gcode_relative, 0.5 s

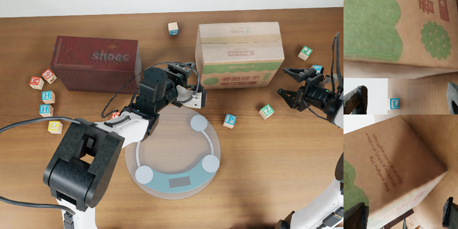R 438 -315 82, 69 60 -40, -51 2 -86, 67. L 453 -37 102, 66 -66 -36, -48 -1 -88, 68. Camera 34 30 895, 36 -1 -93, -4 -100 0

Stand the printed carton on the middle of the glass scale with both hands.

T1 G91 G1 X52.5 Y4.7 Z-3.2 A0.2 B0.1 C-0.1 S67.6
T2 G91 G1 X53.6 Y-5.9 Z-2.5 A-0.2 B0.1 C-0.2 S68.1
